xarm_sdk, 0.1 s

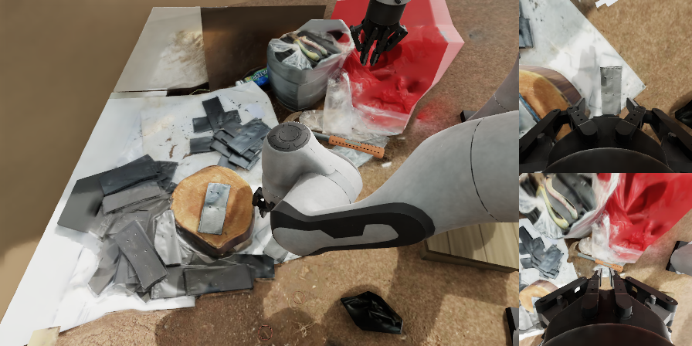R 430 -258 283, 0 0 -100, -99 -17 0, 16. L 593 117 68, -1 0 -100, -92 38 1, 83. Camera 589 463 806, 9 -54 -83, -99 -16 0
right.set_servo_cartesian([429.8, -257.5, 282.5, -179.9, -0.1, -80.4])
right.set_gripper_position(160)
left.set_servo_cartesian([592.7, 116.8, 67.8, 179.3, -0.4, -112.5])
left.set_gripper_position(832)

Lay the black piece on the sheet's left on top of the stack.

right.set_servo_cartesian([429.8, -257.6, 282.6, -180.0, 0.0, -80.5])
right.set_gripper_position(162)
left.set_servo_cartesian([585.6, 122.3, 68.6, 180.0, -0.1, -111.9])
